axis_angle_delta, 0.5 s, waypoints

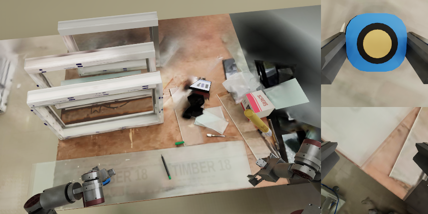R 316 -460 145, 29 2 -96, 63 -76 17, 82. L 380 237 21, 21 10 -97, 41 -91 0, 58. Camera 68 -41 1226, 49 -3 -87, -11 -99 -2

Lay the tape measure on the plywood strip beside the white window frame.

right position: 0.0 0.0 0.0
left position: 0.1 0.2 2.0; rotation: 0.06 0.66 0.75 0.1; gripper: 1.7
